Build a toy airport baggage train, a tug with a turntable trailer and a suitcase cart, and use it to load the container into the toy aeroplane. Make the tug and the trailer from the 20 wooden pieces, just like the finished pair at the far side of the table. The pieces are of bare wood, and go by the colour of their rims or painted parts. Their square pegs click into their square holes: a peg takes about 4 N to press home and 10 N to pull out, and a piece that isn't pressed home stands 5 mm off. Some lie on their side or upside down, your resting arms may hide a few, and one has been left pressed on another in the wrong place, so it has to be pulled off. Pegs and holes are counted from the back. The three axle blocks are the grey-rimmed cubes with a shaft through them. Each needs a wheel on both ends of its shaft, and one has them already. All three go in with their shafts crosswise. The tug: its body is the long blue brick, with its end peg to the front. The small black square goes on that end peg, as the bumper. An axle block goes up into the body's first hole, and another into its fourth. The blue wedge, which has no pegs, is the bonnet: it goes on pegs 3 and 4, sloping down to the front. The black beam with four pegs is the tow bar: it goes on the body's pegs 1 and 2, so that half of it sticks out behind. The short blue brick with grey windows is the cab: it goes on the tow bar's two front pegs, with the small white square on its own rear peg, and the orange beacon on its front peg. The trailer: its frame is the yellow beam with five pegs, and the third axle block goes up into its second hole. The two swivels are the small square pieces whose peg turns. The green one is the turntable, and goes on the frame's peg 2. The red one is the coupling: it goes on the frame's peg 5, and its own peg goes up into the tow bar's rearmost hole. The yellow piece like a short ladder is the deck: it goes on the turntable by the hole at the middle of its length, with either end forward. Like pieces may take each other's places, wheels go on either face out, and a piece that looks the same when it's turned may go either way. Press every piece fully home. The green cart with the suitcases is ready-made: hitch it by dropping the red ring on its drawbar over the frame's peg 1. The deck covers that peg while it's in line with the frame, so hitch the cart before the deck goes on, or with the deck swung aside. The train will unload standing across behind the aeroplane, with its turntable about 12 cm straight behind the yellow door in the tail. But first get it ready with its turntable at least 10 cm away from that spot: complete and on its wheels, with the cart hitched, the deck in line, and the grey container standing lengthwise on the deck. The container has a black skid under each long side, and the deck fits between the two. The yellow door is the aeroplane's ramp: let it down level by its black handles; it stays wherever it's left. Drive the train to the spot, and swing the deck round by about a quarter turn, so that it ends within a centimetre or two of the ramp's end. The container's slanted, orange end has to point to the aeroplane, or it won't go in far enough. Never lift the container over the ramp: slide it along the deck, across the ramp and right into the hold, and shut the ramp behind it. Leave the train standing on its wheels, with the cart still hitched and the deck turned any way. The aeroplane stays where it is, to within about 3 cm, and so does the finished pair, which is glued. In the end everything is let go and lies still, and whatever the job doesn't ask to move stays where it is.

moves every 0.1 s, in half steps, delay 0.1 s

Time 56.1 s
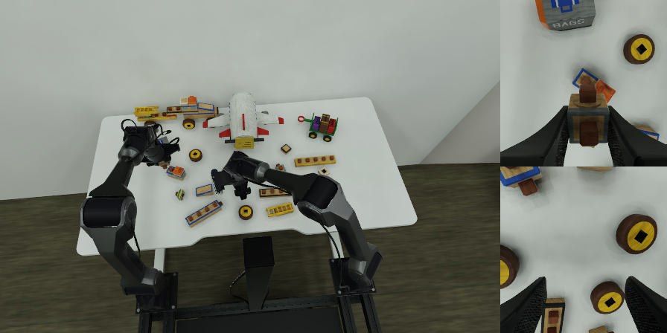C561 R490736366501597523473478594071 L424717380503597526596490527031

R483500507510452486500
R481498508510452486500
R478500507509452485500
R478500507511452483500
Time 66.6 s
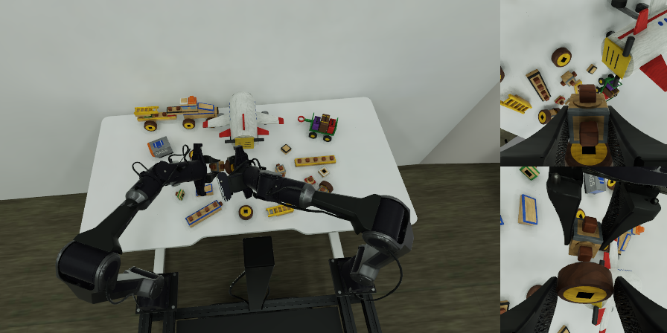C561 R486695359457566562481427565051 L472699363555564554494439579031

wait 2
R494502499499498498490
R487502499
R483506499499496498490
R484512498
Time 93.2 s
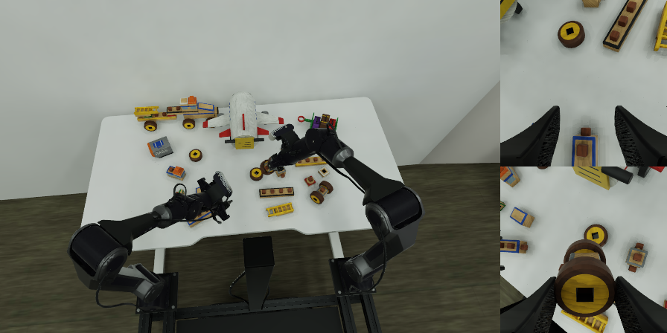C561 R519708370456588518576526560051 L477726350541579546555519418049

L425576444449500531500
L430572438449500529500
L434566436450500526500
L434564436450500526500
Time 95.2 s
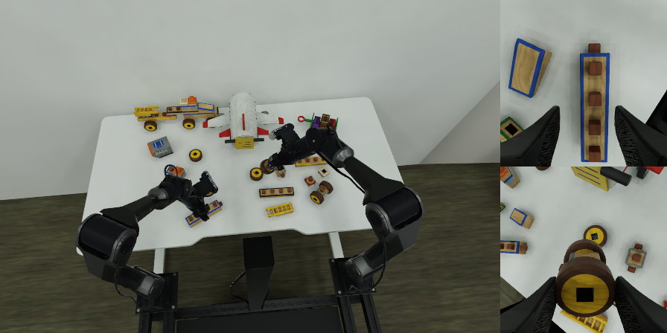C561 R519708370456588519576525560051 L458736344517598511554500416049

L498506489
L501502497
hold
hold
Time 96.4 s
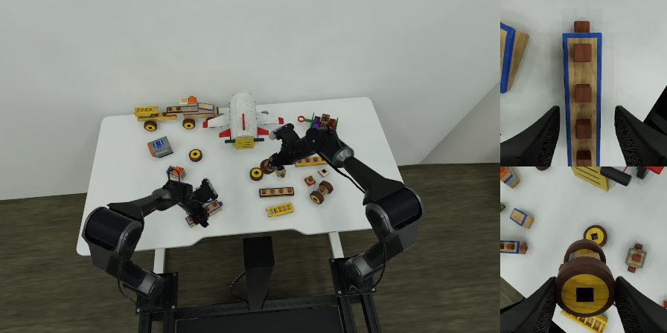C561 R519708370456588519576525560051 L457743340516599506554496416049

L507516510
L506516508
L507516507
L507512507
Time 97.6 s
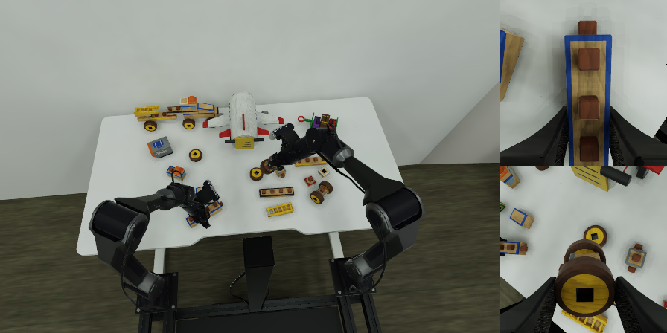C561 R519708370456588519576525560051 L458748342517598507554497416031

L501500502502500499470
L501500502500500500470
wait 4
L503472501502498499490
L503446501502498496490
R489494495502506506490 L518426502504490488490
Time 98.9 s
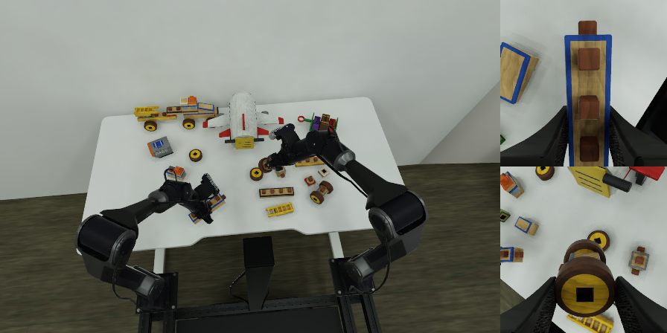C561 R517705369453585524578527557051 L462736342525596513559495419031

R468500480503522519490 L537438502506484477490
R468498478504524521490 L540434502505484475490
R467498476505524523490 L543426500505484471490
R474498479504520521490 L539434501504486473490
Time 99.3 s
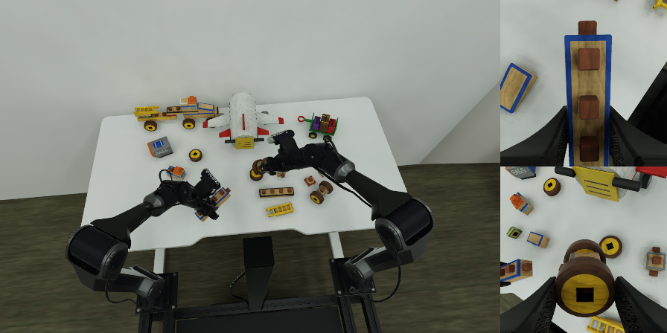C561 R512705365448579533581534547051 L469726343538590520566489426031

R476498478504522524490 L539430498505486471490
R476498475503524527490 L543424496505486468490
R481498479503520522490 L537432497504488473490
R485496477502520525490 L540426495505488471490
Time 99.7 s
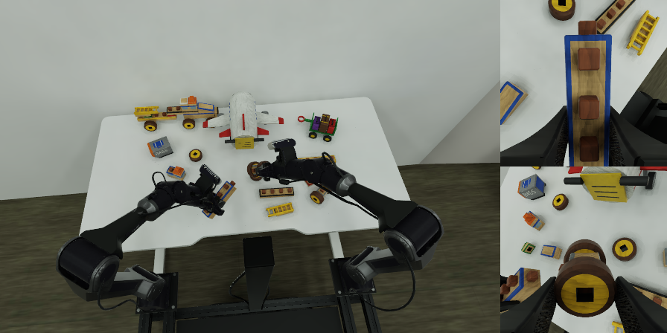C561 R509704362444572540582542539051 L475718342548584525569481430031

R486494476503522527490 L542420494505488468490
R488498479503520522490 L536428496505490471490
R492502469498520523490 L537424497503490469490
R495504460496518527490 L541416497506490465490
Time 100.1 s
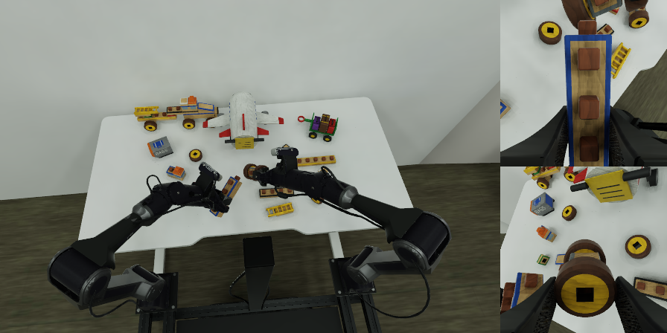C561 R507703358440564547579553530051 L480709341558576528569472434031

R498506465497514521490 L534426497505490471490
R499488496508512519490 L537432497505492471490
R499468520518516519490 L542436498503492469490
R500474507513514520490 L532448501503494476490
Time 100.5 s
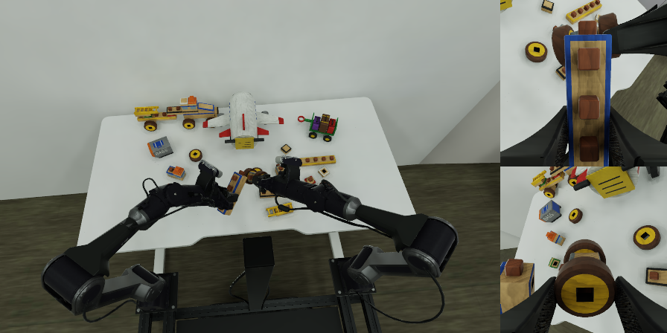C561 R506702354437557552575562524051 L486700340568566532567461437031

R503488486506512520490 L517462503504496485490
R503504472498508516490 L505472504506498494490
R504508473496508515490 L502476503507500496490
R503506483497506509490 L501478502505500497490
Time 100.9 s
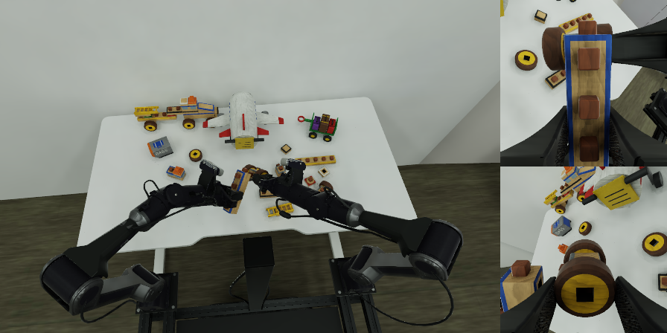C561 R506699352434548558570569521051 L489698339571562533566456439031

R501500487499506510490 L501478502505500497490
R501496487501504512490 L501482502
R501492487502504513490 L501490502
R501492487502504513490
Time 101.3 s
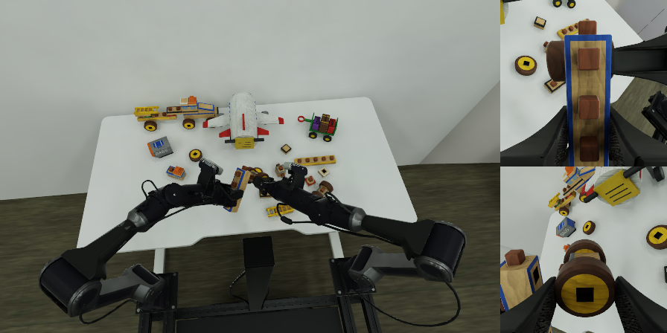C561 R506699350433545559565574518051 L489695340572560534566457438031

R499492488504504509490
R500496493503502505490
hold
R502504499
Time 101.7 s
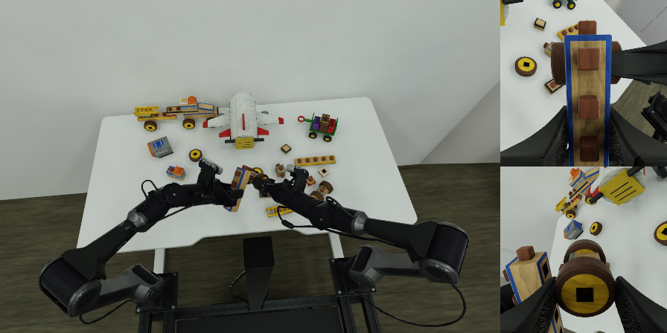C561 R506697348432541560561577517051 L489695340572560535565457438031

R502506499
R502506499
R502504499
hold
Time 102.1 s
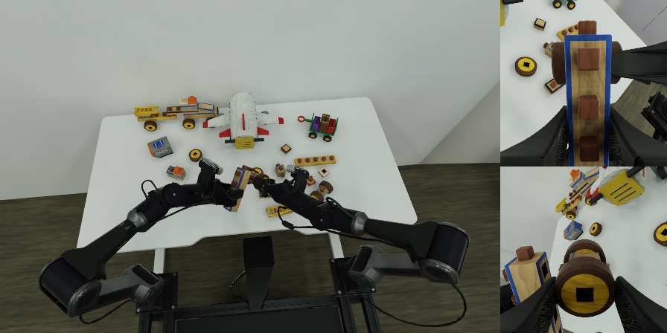C561 R506697348432541561561577517051 L489695340572560535565457438031

hold
hold
L502506499496504505490
L505512497491508508490
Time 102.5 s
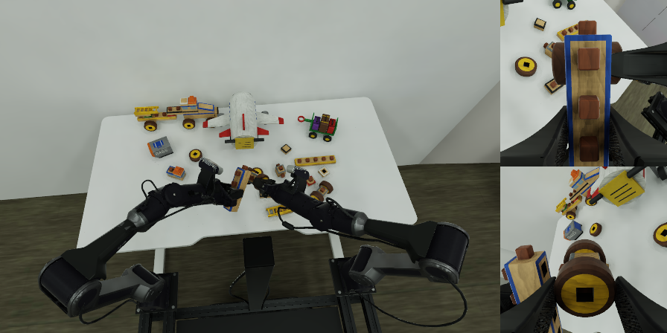C561 R506697348432541561561577518051 L489695340572560535565457438031

L507516496489508509490
L505520497491506508490
L504520499493502504490
L504516499
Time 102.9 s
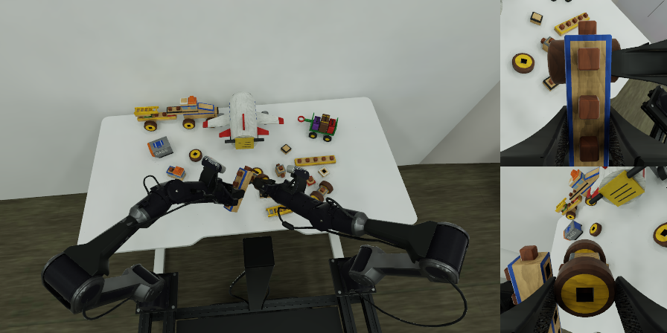C561 R506697348432541561562577518051 L490695340571563530565457437031

L503514501
L503512501
L503510501
L501510502
L501510502
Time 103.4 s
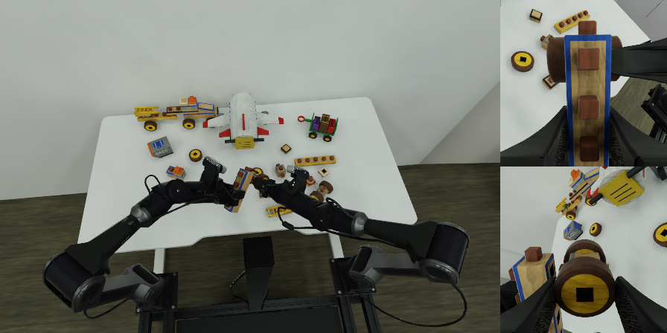C561 R506697348432541561562577518051 L490696340571564530565457437031

L500508500
L500504500
hold
hold
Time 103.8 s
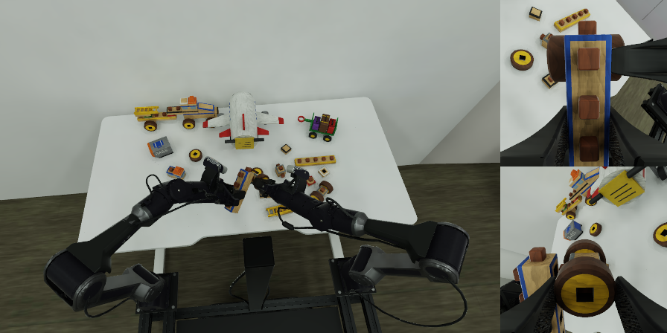C561 R506697348432541561562577518051 L491697340571564529565457437031

L497502499
L496502501
L500504500
L504508499
L507510500
L507512503
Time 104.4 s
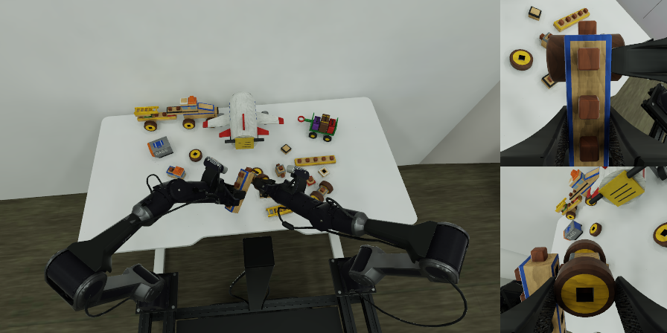C561 R506697348432541561562577518051 L491697340571564529565457437031

L504508502
L503506501
hold
hold
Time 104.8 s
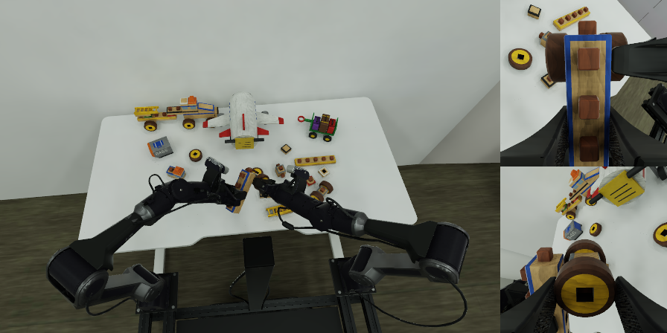C561 R506697348432541561562577518051 L491698340571564529565456437031

hold
hold
R497492502504500502490 L506508494500504500490
R494484502505498504490 L508512487497506499490
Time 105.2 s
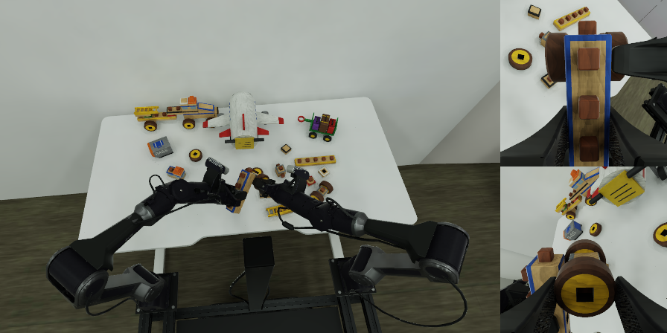C561 R506697348432541561561577518051 L492698340571564529565457437031

R494484502 L508510490496506501490
R492478503506500506490 L511514483494508502490
R491472504509500506490 L513516480494510502490
R488466503509498506490 L513518477494512502490
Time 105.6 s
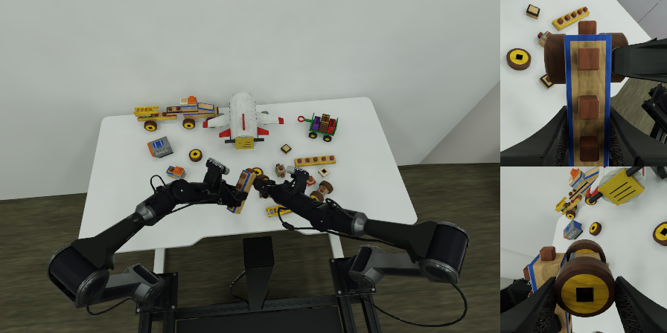C561 R506698348432541561561577518051 L492699340572564528564456437031

R486460504510498508490 L516520473492514503490
R483456504511498509490 L516522470492516503490
R481452503512498511490 L518526466491518504490
R481450503514496510490 L517524465491518504490
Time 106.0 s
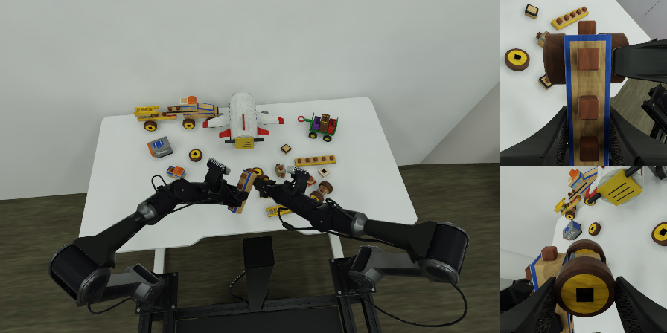C561 R507698348432541561561577517051 L493700340572564528563455437031

R481452503514496510490 L516520466492516503490
R481452503511498509490 L515516464492514503490
R481450503511498509490 L515516464492514503490
R481450503513496508490 L515516464492514503490
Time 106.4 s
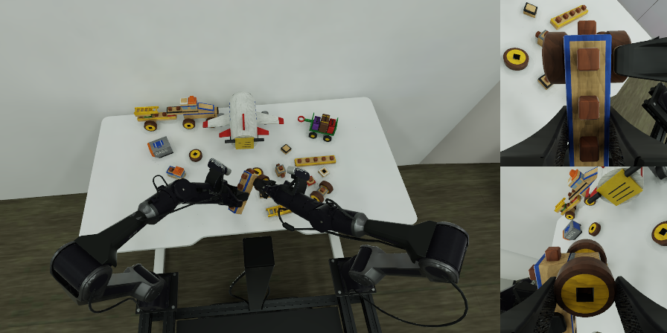C561 R507698348432541561562577517051 L493701340572564527563456436031

R482448505512496511490 L514514467492514503490
R480448506512496511490 L514514467492514503490
R482450505512496511490 L514514467492514503490
R481450503514496510490 L514514467492514503490
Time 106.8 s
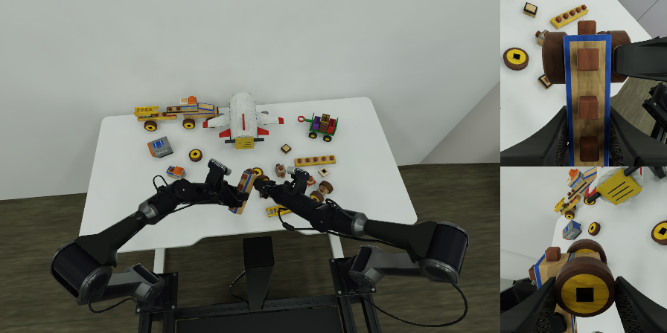C561 R507698348432541561561577517051 L493701340572564528563456436031

R481450503514498510490 L515514464491514504490
R481450503514498510490 L515514464491514504490
R488476501507498503490 L503500486496506501490
R496502498501500497490 L491488508502496499490
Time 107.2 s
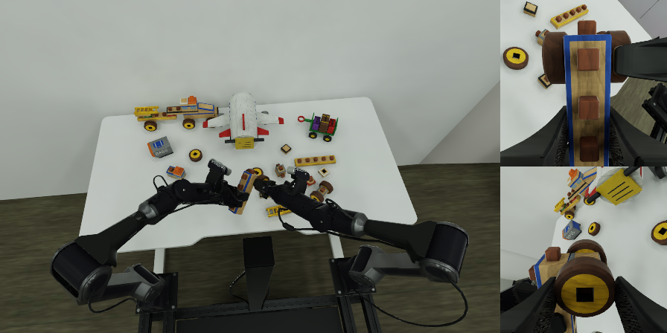C561 R507698348432541561562577517051 L493701340572564527564455437031

R496498498501500497514 L493488507
R494494499500500500514 L494490506
R496494501500500500511 L495490503
R496494501 L497488502
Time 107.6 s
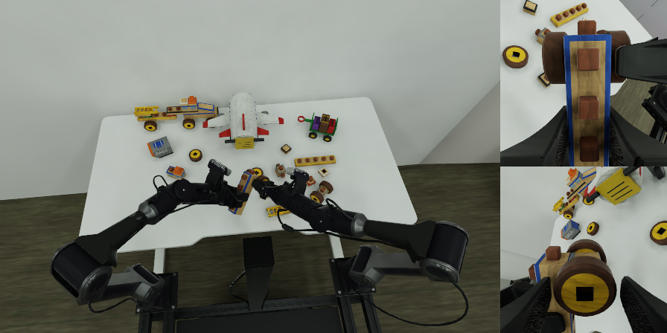C561 R507698347433542561563576517063 L493701340572564527564455437031

R496494501 L497490502
R494492502 L498488501
R507488488 L498488501
R520484475 L498490501
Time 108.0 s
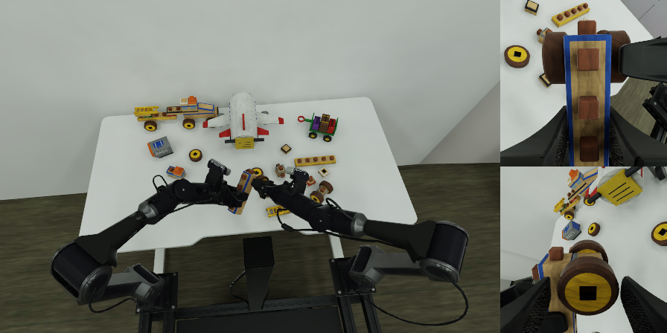C561 R506697347433541561563576518063 L492701340571564527564455437031

R540480481504502499500 L500490500
R558484493508506497500 L500494500
R569496514513512491531
R577508533518516488531
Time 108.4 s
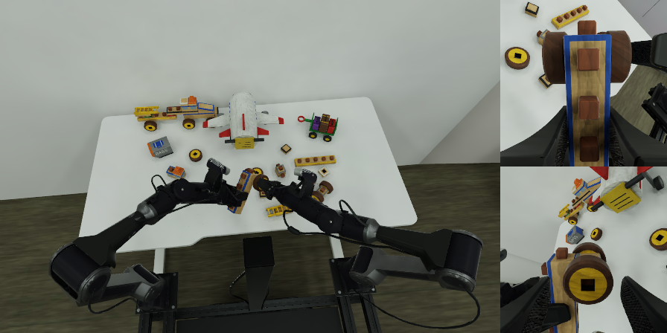C561 R512693346434538565562576520070 L492700340572564528564455437031

R576516543520518487517
R579516544523520485500
R580514541525518483500
R575512537522516483500
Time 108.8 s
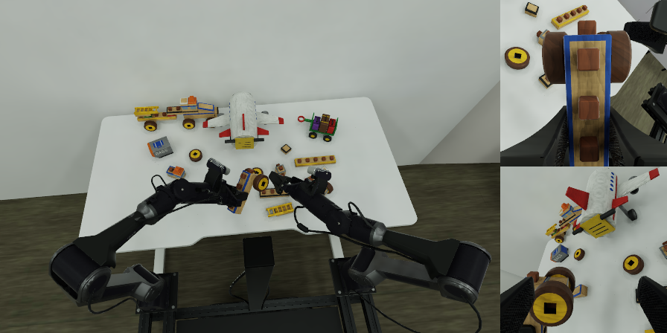C561 R524695352444535575570568521094 L492700340572564528564455437031

R578514530524514482500
R583516527524514479500
R571514520523512480500
R569518514523508477500
